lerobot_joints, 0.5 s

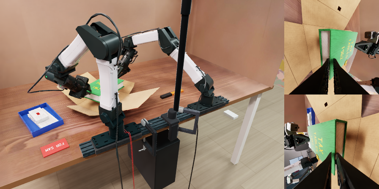R joints 28 141 124 -66 -49 3, 388 92 97, -27 71 -65, 33 -57 -75, 9. L joints 31 86 48 -46 46 -5, 279 281 101, 44 -58 -68, 37 -57 73, 9. Camera -592 453 565, 76 -42 -49, -48 -88 0
{"right_j1.pos": 27.8, "right_j2.pos": 140.9, "right_j3.pos": 124.1, "right_j4.pos": -65.8, "right_j5.pos": -48.7, "right_j6.pos": 3.0, "right_grip.pos": 10, "left_j1.pos": 30.7, "left_j2.pos": 86.2, "left_j3.pos": 48.1, "left_j4.pos": -45.6, "left_j5.pos": 45.8, "left_j6.pos": -5.0, "left_grip.pos": 10}

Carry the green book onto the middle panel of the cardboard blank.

{"right_j1.pos": 28.4, "right_j2.pos": 140.3, "right_j3.pos": 121.8, "right_j4.pos": -62.4, "right_j5.pos": -49.4, "right_j6.pos": 4.1, "right_grip.pos": 0, "left_j1.pos": 31.2, "left_j2.pos": 88.0, "left_j3.pos": 46.9, "left_j4.pos": -44.3, "left_j5.pos": 48.9, "left_j6.pos": -3.1, "left_grip.pos": 0}
